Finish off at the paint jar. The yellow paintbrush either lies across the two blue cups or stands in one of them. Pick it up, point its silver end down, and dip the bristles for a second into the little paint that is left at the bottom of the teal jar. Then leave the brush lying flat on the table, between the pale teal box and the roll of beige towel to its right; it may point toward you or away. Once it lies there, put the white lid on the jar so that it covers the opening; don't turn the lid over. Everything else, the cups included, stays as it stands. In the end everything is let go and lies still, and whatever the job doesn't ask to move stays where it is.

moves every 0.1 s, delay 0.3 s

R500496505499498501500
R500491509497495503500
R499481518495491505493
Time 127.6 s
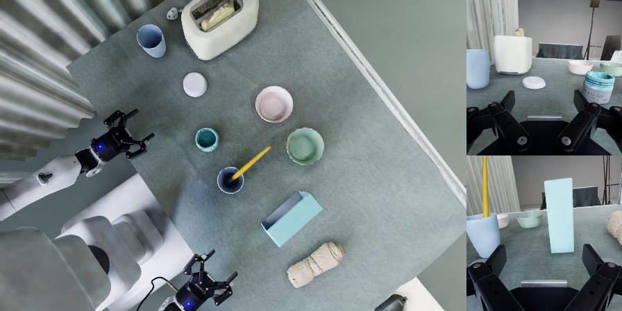C586 R494739191571501571570511430089e407704123 L434745292582506557443505582089e344706229

R498474524493487507493e515498480
R498469528493485507489e523500481
R498469529492484506493
R500469530493486506491
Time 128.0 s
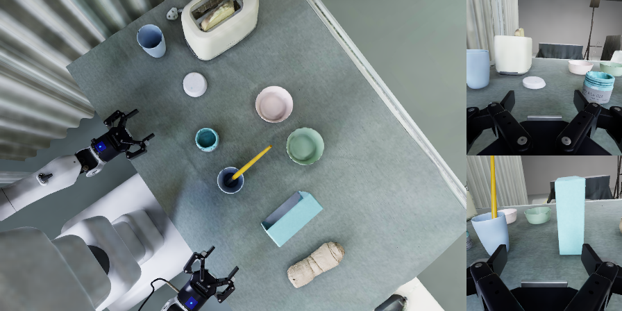C586 R494735196564510576575512436085e409704121 L434745292582506557443505582089e344706229

R502470530493486506494
R504472530493486506492
R506473530494487505495
R509475530495488504493
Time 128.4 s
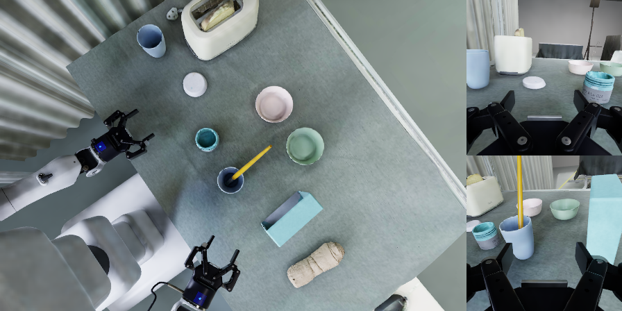C586 R493724207544527586586515451074e419705118 L434745292582506557443505582089e344706229

R510477530495489504495
R513481530495490504493
R515483530495490504495
R517486529495491504493
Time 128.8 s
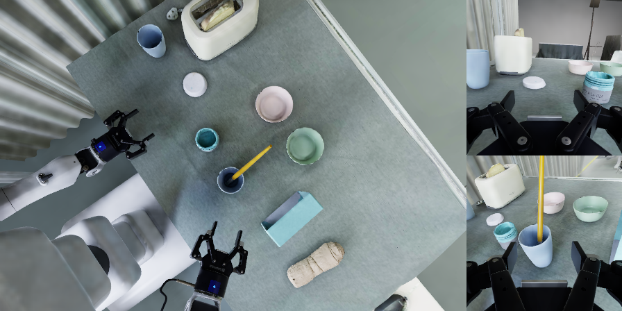C586 R495714221523540589592521467064e438707126 L434745292582506557443505582089e344706229

R518487529496492503500
R518487530496492504494
R518487530496491504500
R518487529496492503494
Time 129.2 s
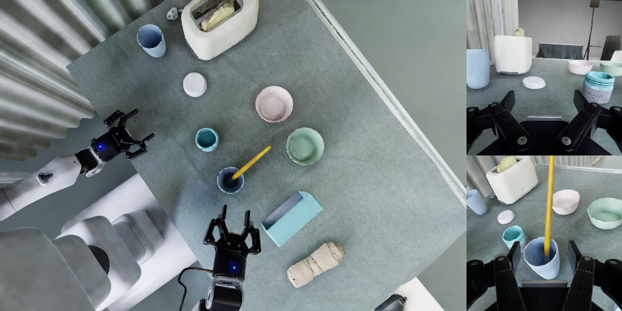C586 R501710232508548587594525478056e456705137 L434745292582506557443505582089e344706229

R516488526496493503500
R510490519498495502500
R508492515499496502500
R507495514498496502500
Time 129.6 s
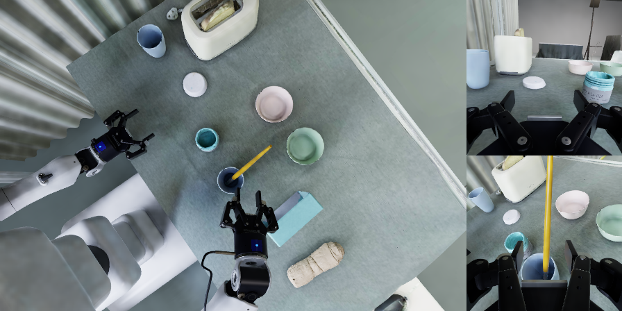C586 R508706243495554584594530487050e469699149 L434745292582506557443505582089e344706229

R507494513498496502500
R505495511499496501500
R504497508499497501500
R503497506
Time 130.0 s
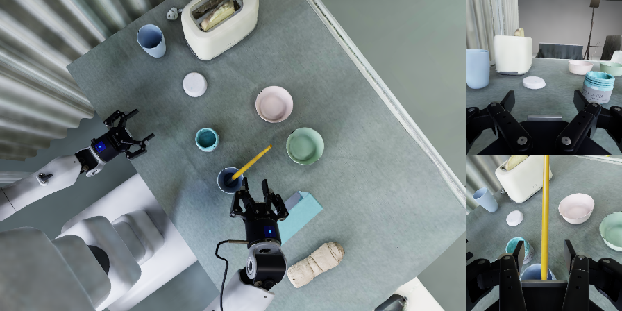C586 R510704248490555583594532490050e475694155 L434745292582506557443505582089e344706229

R502497505499499501495
R501498505499498501495e509492502
R502498506e509491502
R505498504499499500500
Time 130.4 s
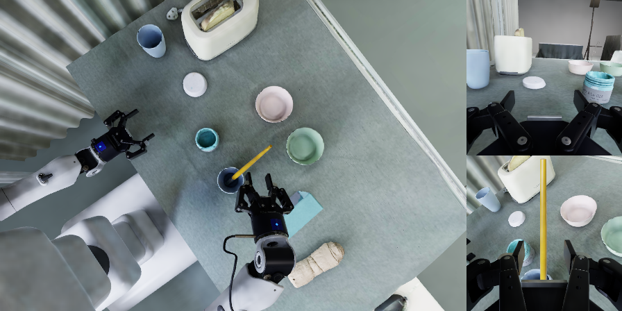C586 R512703251486556581594533493048e479690159 L434745292582506557443505582089e344706229

R503498504
R501499502
hold
hold
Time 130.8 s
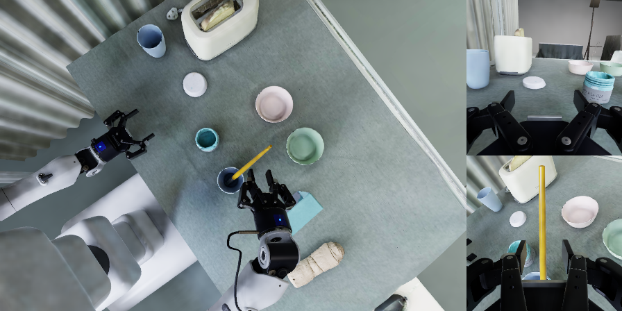C586 R513702253484557581594534494045e481688160 L434745292582506557443505582089e344706229

hold
R498503506
R497507510
R496511516
R495514519
R495512518499499501500
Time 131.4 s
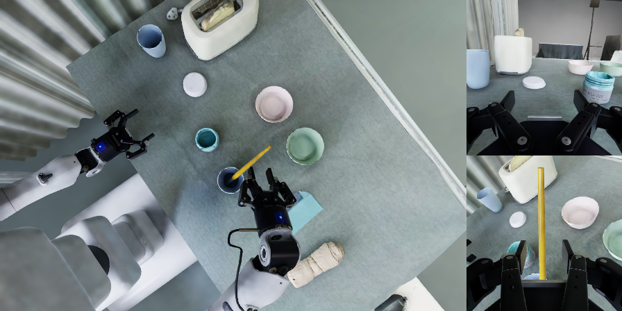C586 R513704255484557581594534495045e481687162 L434745292582506557443505582089e344706229

R496509514e503493508
R499503508500500500492e504495502
R501501501500500499492
R502500499500501500483
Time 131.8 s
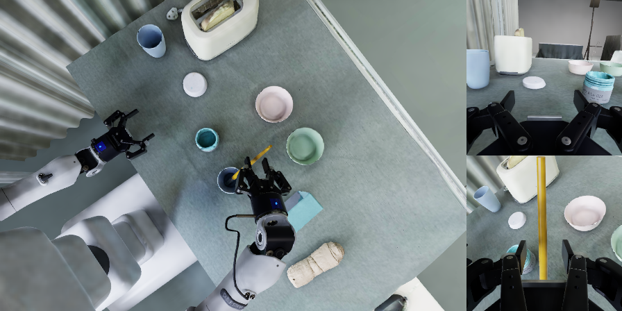C586 R511709262483557580594535495045e480687166 L434745292582506557443505582089e344706229

R501500500500500500483
R500500500500500500483
R501500500500500500483
R500500500500500500486
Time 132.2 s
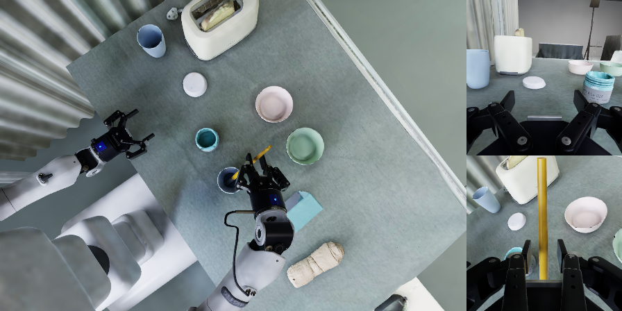C586 R511709262483557580594535495030e481686166 L434745292582506557443505582089e344706229

R500500500500500500489
R500500500500500500492
R500500500500500500492
R500500500500500500495
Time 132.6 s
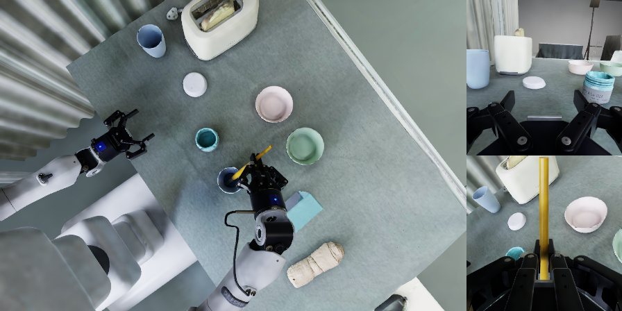C586 R511709262483557580594535495010e481686166 L434745292582506557443505582089e344706229

hold
R495495495503500496491
R489490491506500493491
R483489484508500490491
R480485481510500487491
R479485480511501487491
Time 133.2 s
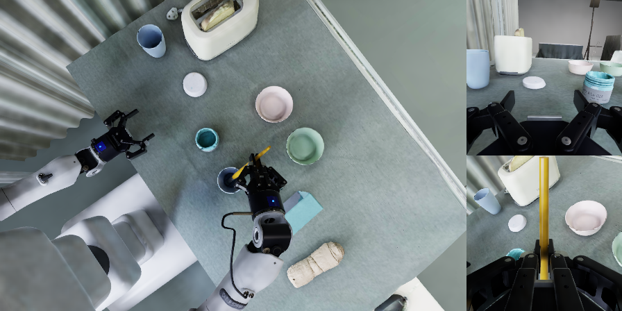C586 R509706261486554583595530497010e479689162 L434745292582506557443505582089e344706229

R478484480512501487491
R480481481510500488491e488512469
R483477483508500490491e493506474
R490464490505500493491
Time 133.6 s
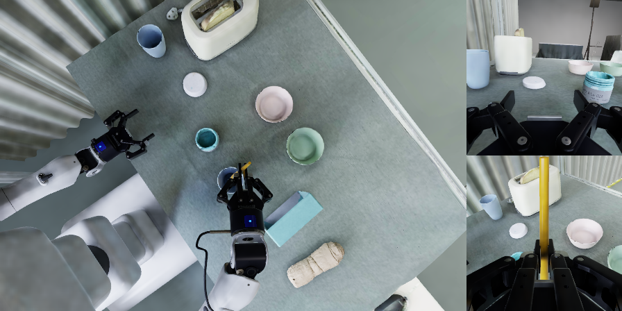C586 R500698254496542591599511500010e473696151 L434745292582506557443505582089e344706229

R495453495502500497491
R499446501
R500448504
R495462511502497499491
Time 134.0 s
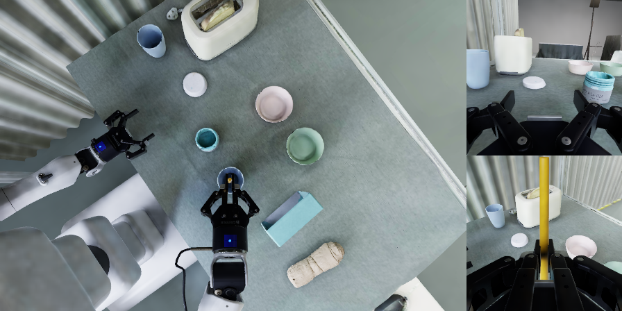C586 R495688250499536593600502500010e472698145 L434745292582506557443505582089e344706229

R491475516502496499491
R487493522500495500491
R484502527500493500491
R483508529500493500490
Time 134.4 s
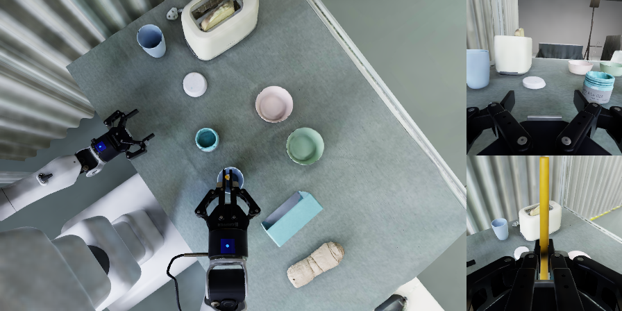C586 R493670253497534594600501503010e478692153 L434745292582506557443505582089e344706229

R483508529500494500490
R482509529500493500490
R484508528500494500490
R490505518500496500490
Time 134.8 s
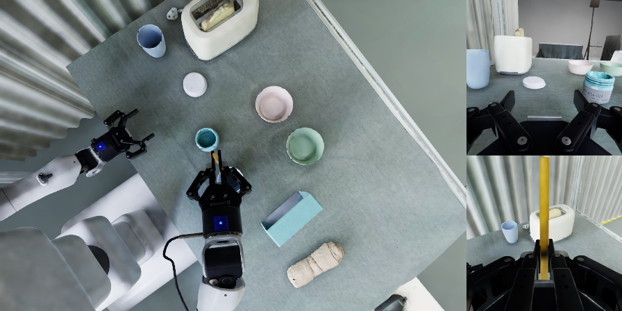C586 R487672263489534593599501511010e478691160 L434745292582506557443505582089e344706229

R491503514500497499490
R492504514500497499490
R491504515500496500490
R494503512e506492505
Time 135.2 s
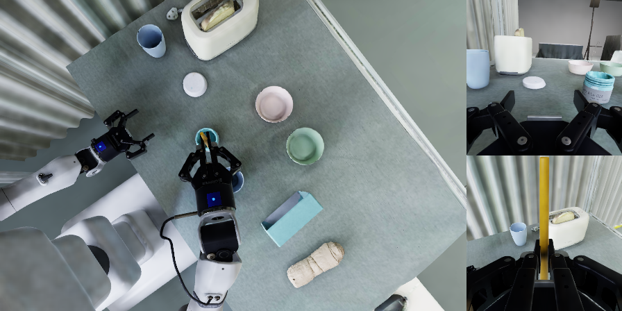C586 R482675272482534592598501519010e476689167 L434745292582506557443505582089e344706229

R496501508e507493501
R498502505500499499490
R497502506500498500490
R497502506
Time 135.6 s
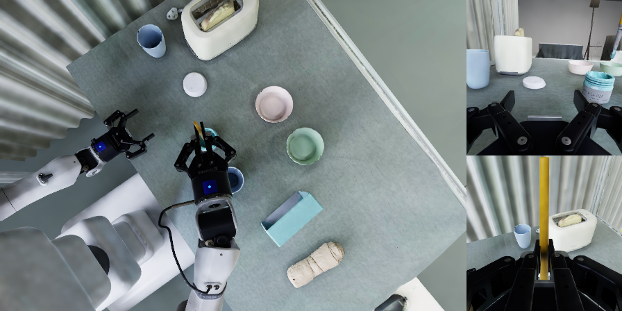C586 R478676277479534591597501523010e477687170 L434745292582506557443505582089e344706229

R497501506
R497501505500499500490e506494501
R497501505e507493501
R499502504500499499490
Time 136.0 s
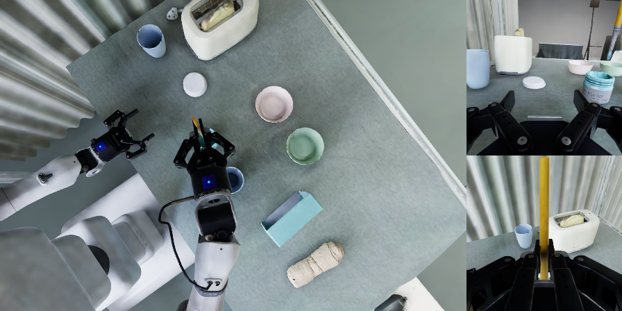C586 R477677279477534591597501524010e478686171 L434745292582506557443505582089e344706229

R499501503
hold
hold
hold
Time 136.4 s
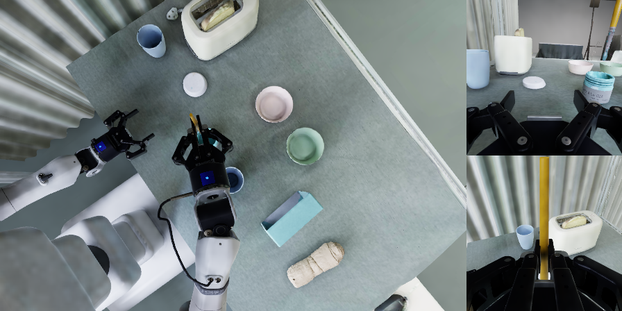C586 R476677281476534591597501526010e479685171 L434745292582506557443505582089e344706229

hold
R500505500
R500511500
R500522499
R500529499
R501533499
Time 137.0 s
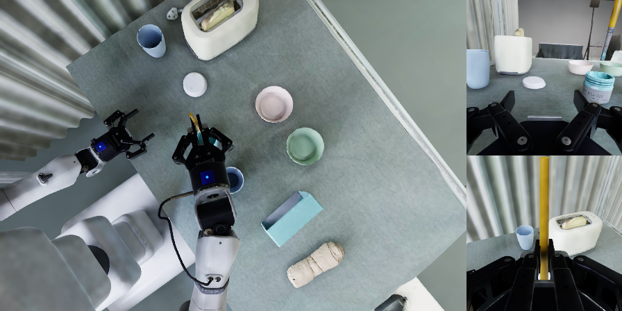C586 R476679281476534591597500526010e478685171 L434745292582506557443505582089e344706229

R501530499e501503492
R501521499e504499494
R501517498
R501514499
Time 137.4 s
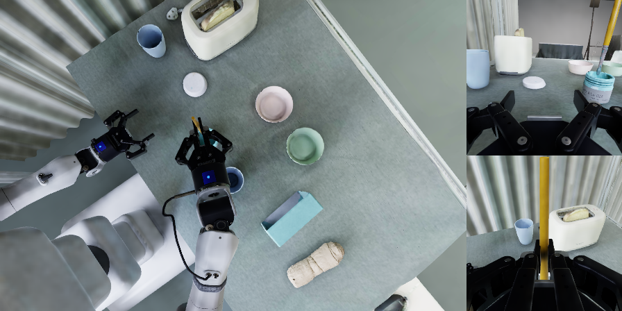C586 R476690281475533591597501526010e477688169 L434745292582506557443505582089e344706229

R501516499
R501513499
R500510499
R500507500e505496498
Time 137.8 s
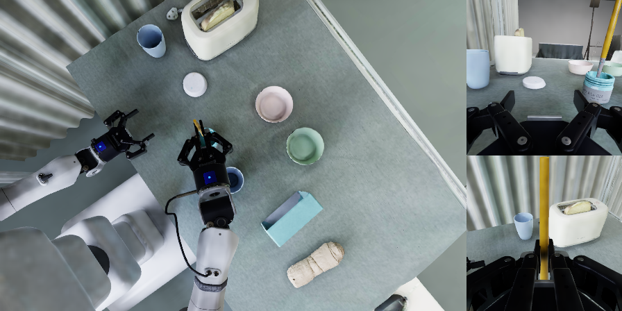C586 R476696281476534591597500526010e477688168 L434745292582506557443505582089e344706229

R500506500e506495498
R502506499
R501506499
R501507499
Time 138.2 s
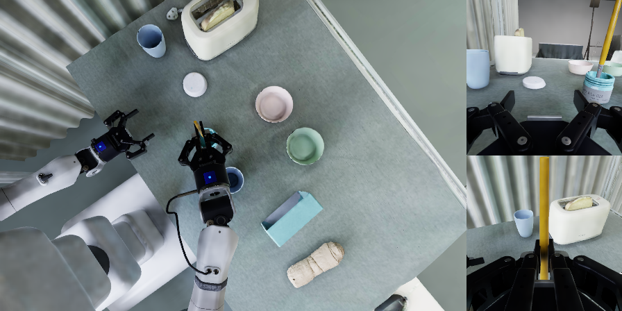C586 R476699281475534591597500526010e478688167 L434745292582506557443505582089e344706229

R500507499
R500504499
R500504499
R500504499
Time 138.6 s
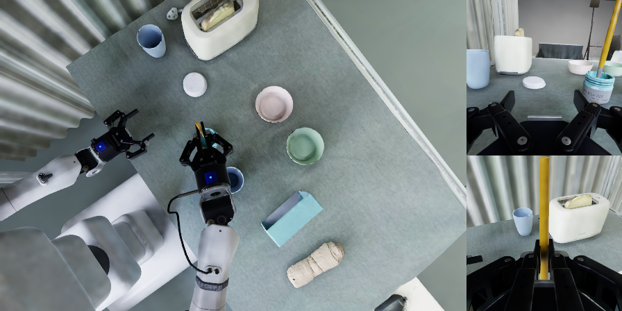C586 R476700281476533591597500526010e478688167 L434745292582506557443505582089e344706229

R500504499
R500504499
R500504499
R500504499
R500504499
R500504499
R500503499
R500503499
R500504499
R500504499
R500503499
R500503499
R500503499
R500503499
R500503499
R500503499
R500503499
R500503499
R500503499
R500503499
R500491499
R500479499
R502458500
R503441501502499499491
R506448498501498494491
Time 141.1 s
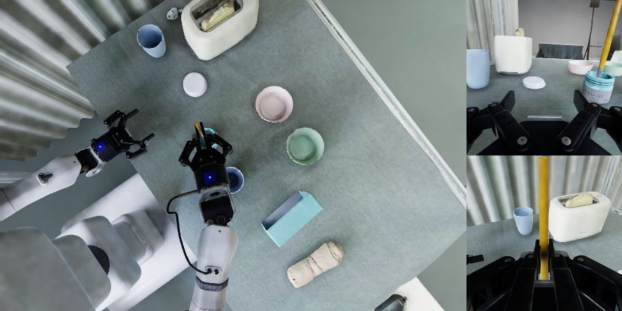C586 R476699281475536590597501526010e479687167 L434745292582506557443505582089e344706229

R509460495500497490491
R512476492498495486491
R514485490498494482491
R516492488497494481491
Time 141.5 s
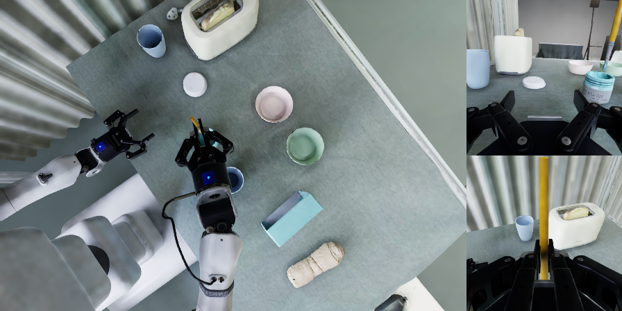C586 R477683280476538589596497528010e483682168 L434745292582506557443505582089e344706229

R515493488497494481491
R515492488497494481491
R514493488497494481491e519472491
R515493486496493482491e520468489
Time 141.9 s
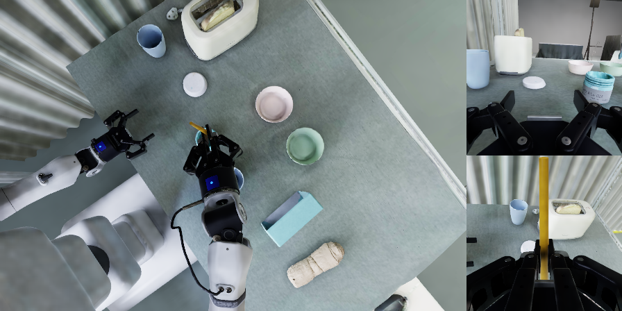C586 R483680275480550584589473537010e491673166 L434745292582506557443505582089e344706229

R517492484496493481491
R516491483496492482491
R515493481496492483491
R516493479496492484491e515466483
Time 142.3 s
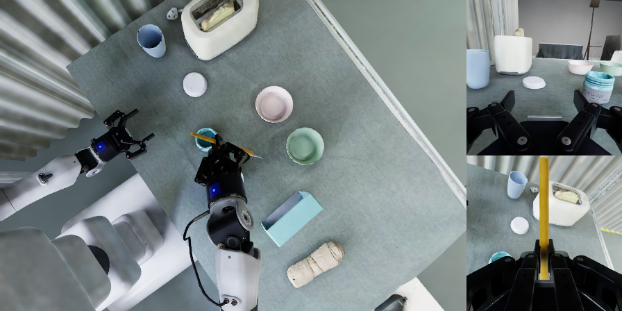C586 R490680268487561578575455548010e497663162 L434745292582506557443505582089e344706229

R515494478495491485491e515462481
R519492475495491483491
R517493474495490484491
R518494470494490485491e508444478
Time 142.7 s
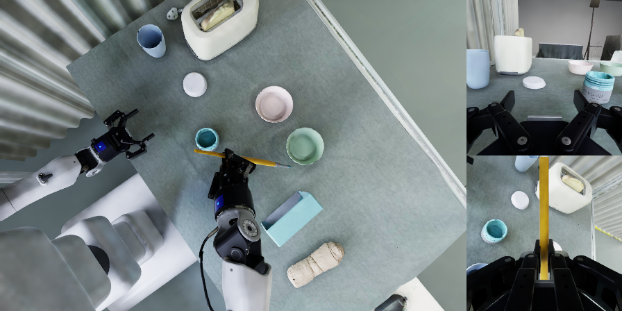C586 R496680259492570571557444560010e502652156 L434745292582506557443505582089e344706229

R519492469494490485491
R520492469494490485491
R517495470493490485491
R516497470493490486491
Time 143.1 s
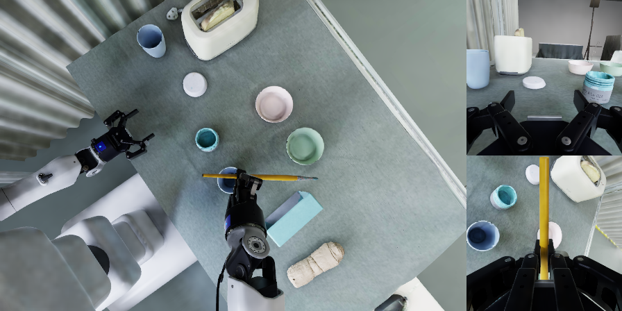C586 R503680247498577564535441573010e505635148 L434745292582506557443505582089e344706229

R514498471494490487491
R514502471493490488491
R512505472493489489491e495479488
R511508473493490490491
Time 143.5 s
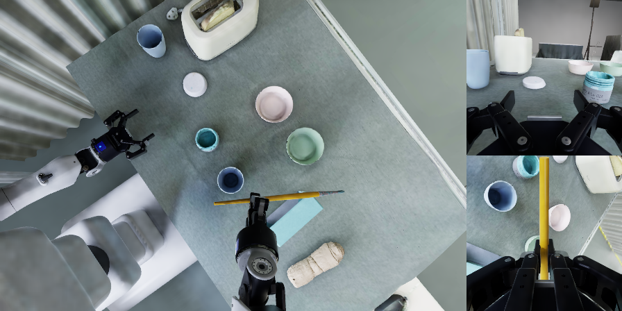C586 R510681236505582557515443581010e504622142 L434745292582506557443505582089e344706229

R510510473493490491491
R508514474493490492491
R507517475493490492491e496488494
R506519476493490493491e496486498
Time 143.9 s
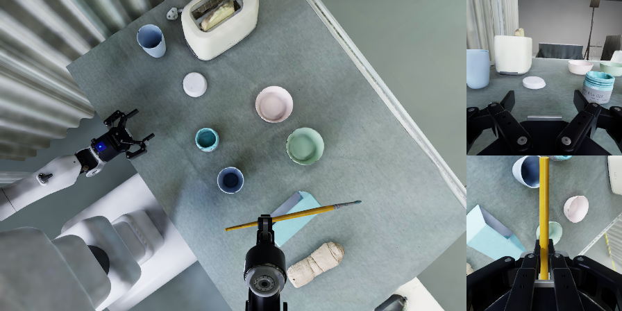C586 R516686223511588547491454588010e502615137 L434745292582506557443505582089e344706229

R506519476492489493491
R505521476492489493491
R505522476493490494491
R505523476493491494491e498493505
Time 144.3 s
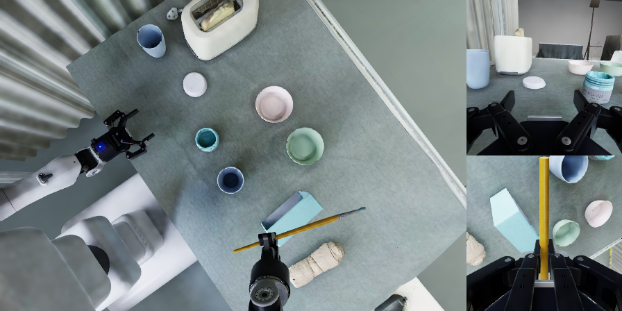C586 R520695212515591539474466590010e501613135 L434745292582506557443505582089e344706229

R505524476492491494491e498491509
R506521477491489493491
R504520479493490494491
R500514487496494497491
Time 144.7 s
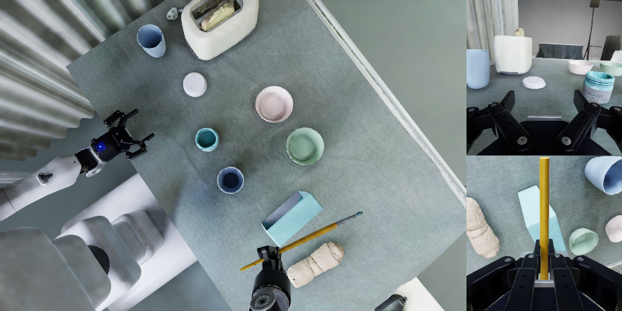C586 R523704203519593532461477589010e501613135 L434745292582506557443505582089e344706229

R500511489496496498491
R502510490496495497491e500498506
R501511490497495498491e500499506
R501507493497496498491
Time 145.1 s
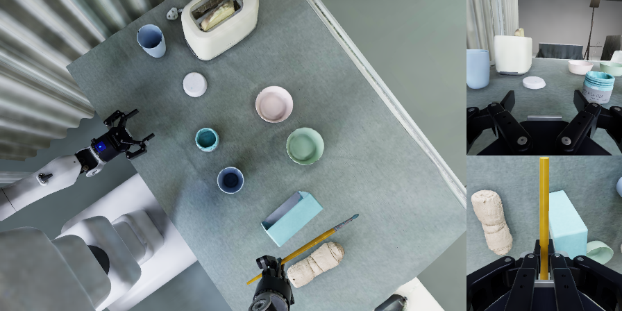C586 R526711195524594526450489586010e501613136 L434745292582506557443505582089e344706229

R501505495498497498491
R500504496499497499491
R499504497499498499491
R500503497499498499491
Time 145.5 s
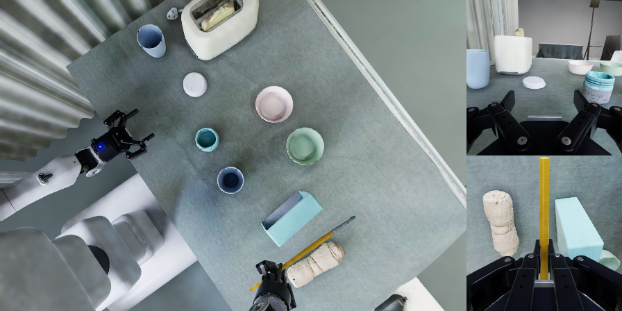C586 R527715190526594522444496583010e501613138 L434745292582506557443505582089e344706229

R499503497
R498503498499498500491
R499503498498498499491
Re501505496
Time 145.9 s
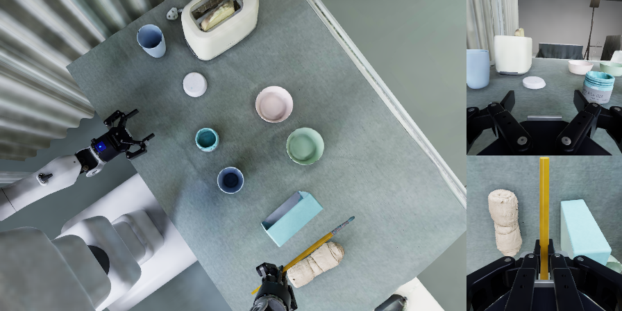C586 R528717188527594521442499581010e502614138 L434745292582506557443505582089e344706229

Re501504495
R497499502
R498499502
R498499502
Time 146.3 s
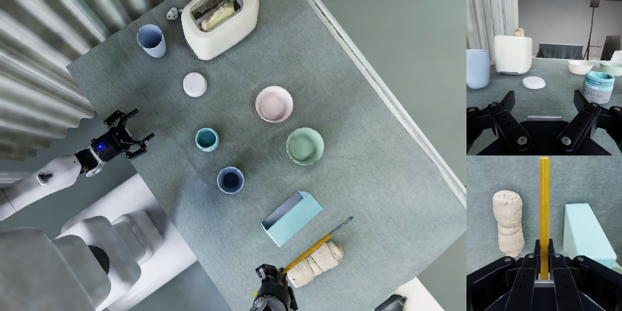C586 R528718187528594520440501580010e502615138 L434745292582506557443505582089e344706229

R498499502
R498499502
R498499502
hold
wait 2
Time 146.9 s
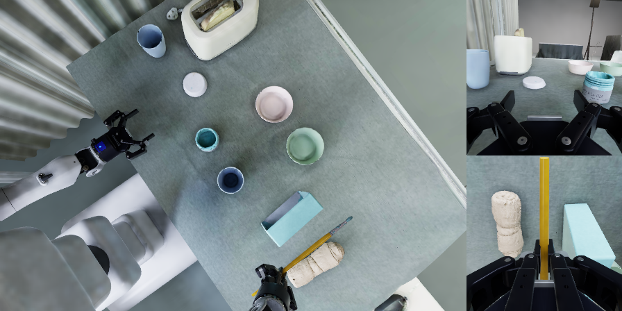C586 R528718187528594520440501580010e502615137 L434745292582506557443505582089e344706229

hold
R500504500
R500508500
R500518500
R500526500
R499533499499500502490
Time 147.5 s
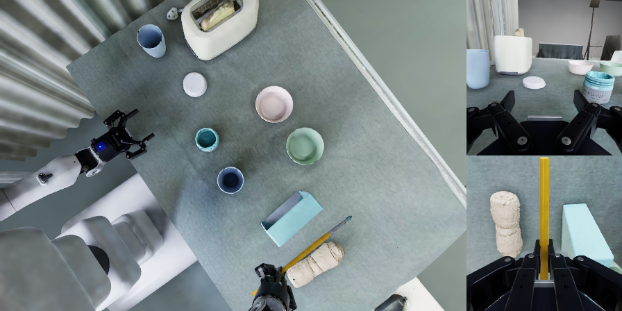C586 R527719188528594520440500580010e502616138 L434745292582506557443505582089e344706229

R500535499
R500535499
R499535498
R499535498
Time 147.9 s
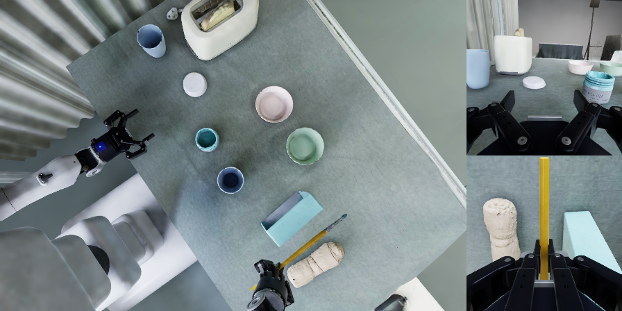C586 R528731188527594520440500580010e504624142 L434745292582506557443505582089e344706229

R499535499499500501490
R498533499
R499529499
R499523499
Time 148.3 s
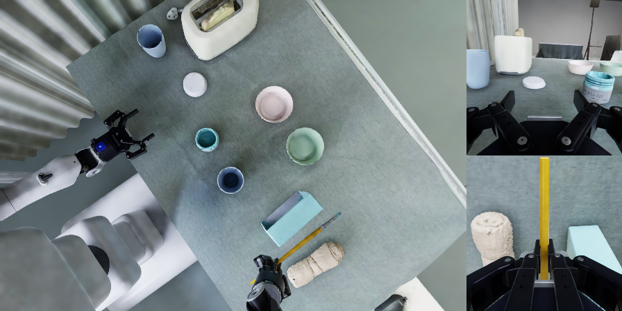C586 R528744188526595520440500580010e505634146 L434745292582506557443505582089e344706229

R499518500
R500515500
R500513499499500501490
R500511499
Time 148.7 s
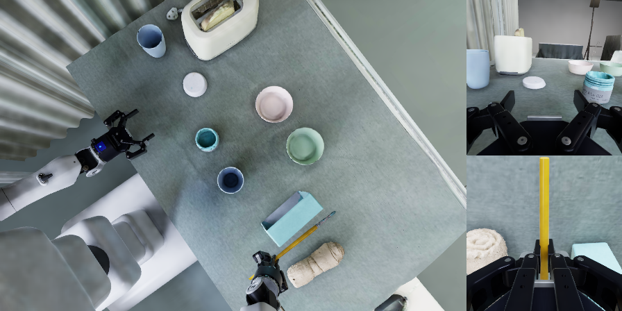C586 R528752188526595519440500580010e505642149 L434745292582506557443505582089e344706229

R500509500e499510498
R500507500e499509497
R500507498
R501507498
